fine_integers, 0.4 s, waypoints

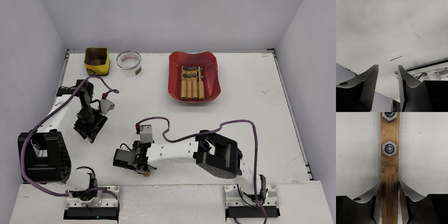R 150 104 24, 60 1 -80, 4 -100 1, 27. L 212 330 104, -1 1 -100, -51 -86 0, 35. Camera -164 18 978, 49 0 -87, -1 -100 0
15024,10403,2412,29754,634,10014,2719,21170,33005,10369,-30277,8281,183,3459

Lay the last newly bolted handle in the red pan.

15680,10158,8147,29716,658,10036,0,21161,33020,10371,-30268,8287,192,3544
